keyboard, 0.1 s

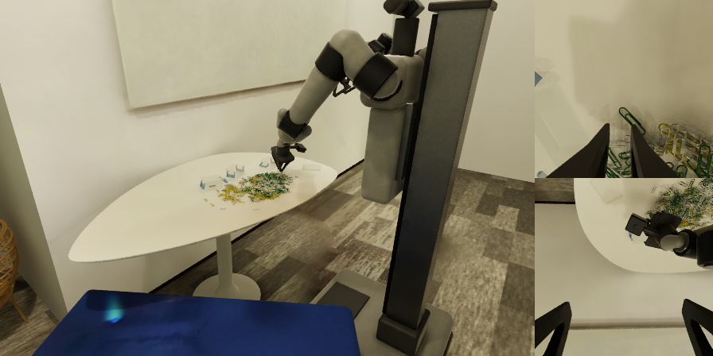R 286 180 1329, -45 82 34, -59 1 -81, 90. L 59 518 1390, -8 93 36, 45 35 -82, 16. Camera 540, 0 38 93, 100 0 0

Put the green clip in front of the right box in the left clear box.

L> k1 q4 l2
